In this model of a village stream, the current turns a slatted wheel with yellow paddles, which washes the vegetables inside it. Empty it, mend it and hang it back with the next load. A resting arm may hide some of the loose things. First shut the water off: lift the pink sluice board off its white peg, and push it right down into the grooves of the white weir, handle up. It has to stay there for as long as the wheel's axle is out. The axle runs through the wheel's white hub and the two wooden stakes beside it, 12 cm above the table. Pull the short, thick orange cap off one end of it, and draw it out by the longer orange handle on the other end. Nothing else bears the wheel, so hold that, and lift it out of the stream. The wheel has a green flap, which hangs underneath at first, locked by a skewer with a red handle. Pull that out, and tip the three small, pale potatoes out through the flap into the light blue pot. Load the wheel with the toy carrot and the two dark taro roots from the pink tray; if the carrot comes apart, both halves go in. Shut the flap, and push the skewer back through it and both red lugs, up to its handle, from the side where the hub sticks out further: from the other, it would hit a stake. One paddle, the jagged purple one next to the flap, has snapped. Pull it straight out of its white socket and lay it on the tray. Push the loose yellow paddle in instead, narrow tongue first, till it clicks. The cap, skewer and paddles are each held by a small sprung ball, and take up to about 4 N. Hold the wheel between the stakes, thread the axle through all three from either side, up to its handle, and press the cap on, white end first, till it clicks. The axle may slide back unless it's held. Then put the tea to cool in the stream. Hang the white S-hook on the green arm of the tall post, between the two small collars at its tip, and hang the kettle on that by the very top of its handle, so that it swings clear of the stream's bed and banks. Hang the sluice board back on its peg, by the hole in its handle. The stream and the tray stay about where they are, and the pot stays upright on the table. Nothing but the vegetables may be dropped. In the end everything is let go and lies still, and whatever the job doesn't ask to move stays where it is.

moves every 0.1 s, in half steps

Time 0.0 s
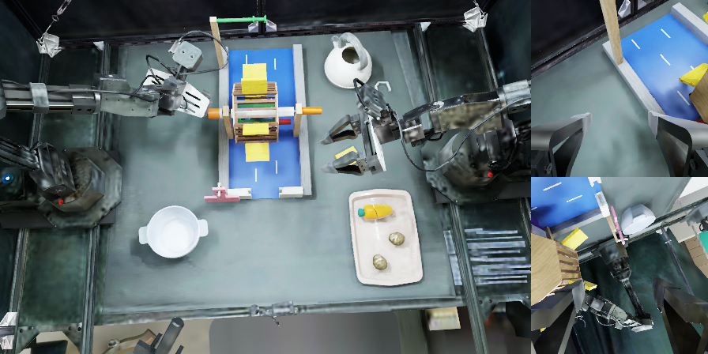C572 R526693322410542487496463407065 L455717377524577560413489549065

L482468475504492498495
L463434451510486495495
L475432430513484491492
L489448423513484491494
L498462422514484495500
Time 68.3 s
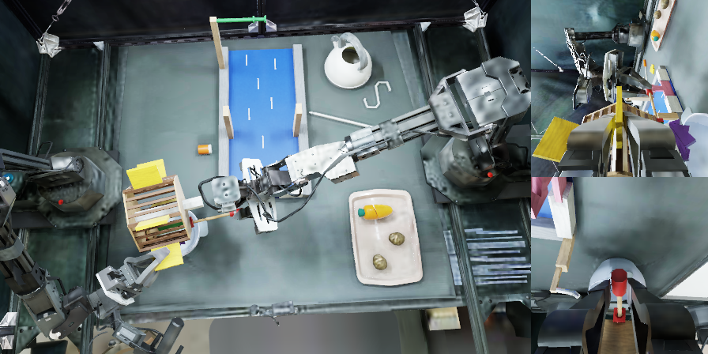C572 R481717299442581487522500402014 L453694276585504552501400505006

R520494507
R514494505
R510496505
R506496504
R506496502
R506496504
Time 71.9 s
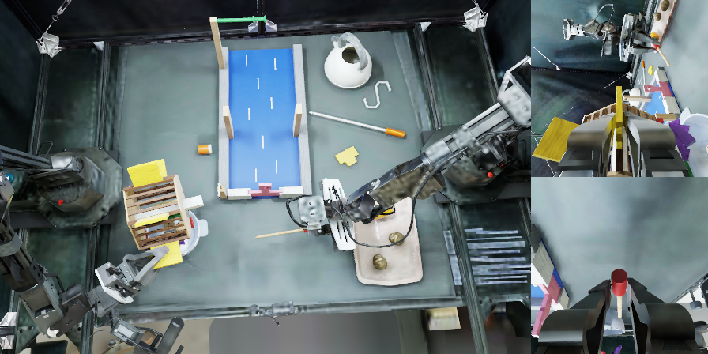C572 R521729292445583490515498401013 L453694276586505551501400509006

R549540483506498494490 L498478504477502490494
R555550484506500494490 L498474504471504488494
R557552482506498494490 L496474504469504488494
R541560487506496494490 L496470506465504485494
R524570498506496494490 L495468508461504485494
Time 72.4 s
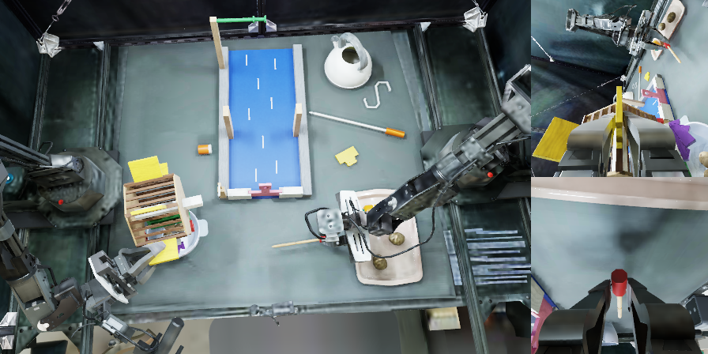C572 R531736287445583491513498401013 L452690278587509549495404528006

R514556505506496494490 L495462512457506485494
R510538507508496495490 L493460516455508487494
R508524507506498494518 L493458520453508487494
R509524509506500494518 L494458522451508486494
R508522507506500494514 L497456520451508488494
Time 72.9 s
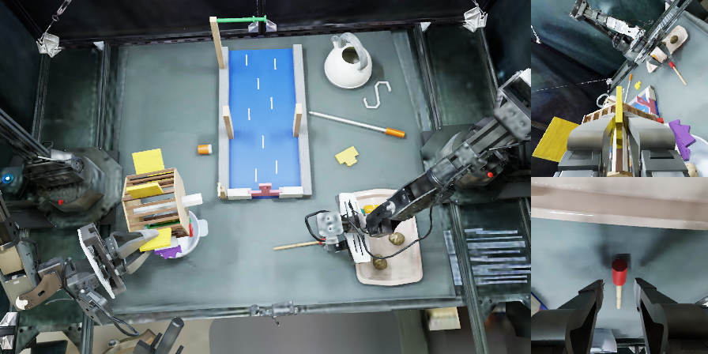C572 R531740287446584491514499401029 L450683282590517540490418556006

R508522507506500496500 L501456516451508488494
R517488511 L510462501455506489494
R527454514502498496500 L519466487457504489494
R525442512 L521472485465502489494
R541458519496504496515 L528470480465502489494
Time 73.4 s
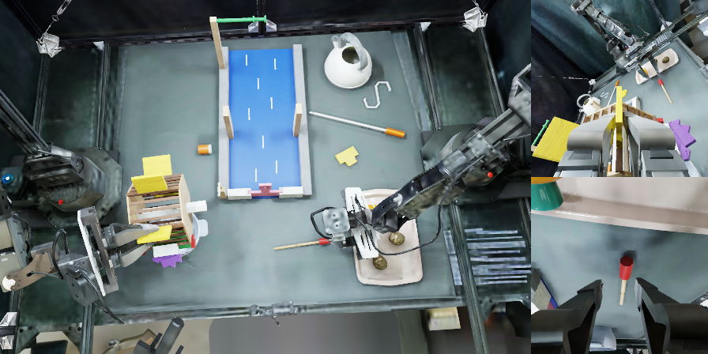C572 R536734290448585493516501401033 L452679283592523531490436576006

R560476528496506496515 L532470474465502491494
R574484533498502496508 L536468473463500491494
R551490522 L527474482473500492494
R551494522500500496509 L525474484473500492494
R562498529500502494509 L529474484469500492494
